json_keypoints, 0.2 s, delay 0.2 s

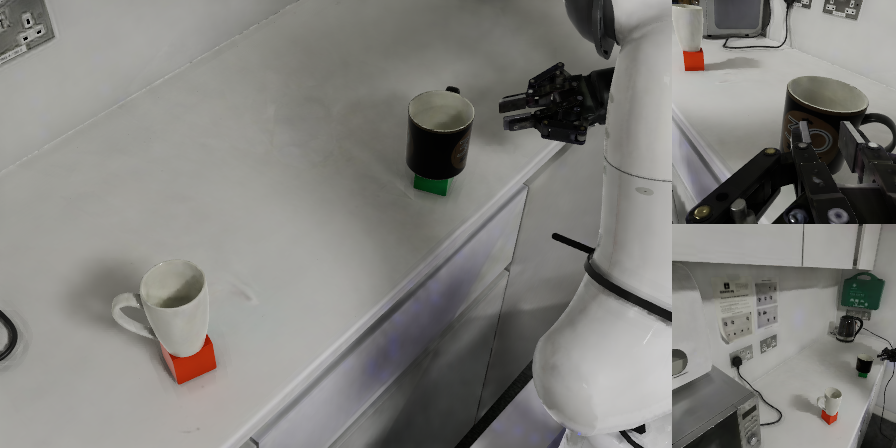R 349 -277 132, 67 72 -17, 74 -66 15, 28. Camera -89 538 839, 47 -51 -72, -73 -68 0
{"arm": {"points": [268.4, -363.0, 153.1, 331.6, -261.1, 128.6, 366.8, -292.4, 135.6]}}

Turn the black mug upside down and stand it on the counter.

{"arm": {"points": [280.1, -364.6, 115.7, 364.7, -276.3, 113.3, 391.2, -314.4, 105.8]}}
